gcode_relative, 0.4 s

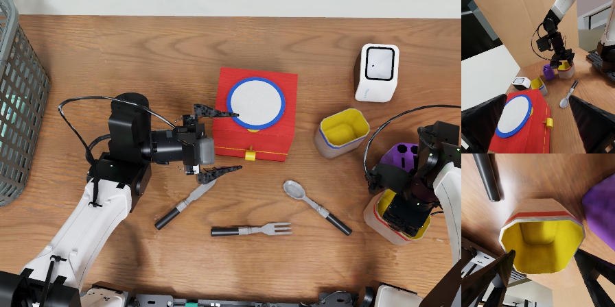R 195 -330 88, -11 -9 -99, 80 -60 -3, 83. L 290 27 252, 13 -98 -15, -91 -6 -41, 91. Camera 27 26 893, 35 1 -94, 0 -100 -1

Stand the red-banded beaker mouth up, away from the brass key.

T1 G91 G1 X0.0 Y-0.4 Z-0.3 A0.0 B0.2 C0.1 S42.7
T2 G91 G1 X-0.2 Y0.2 Z0.5 A0.0 B0.0 C0.0 S91.0
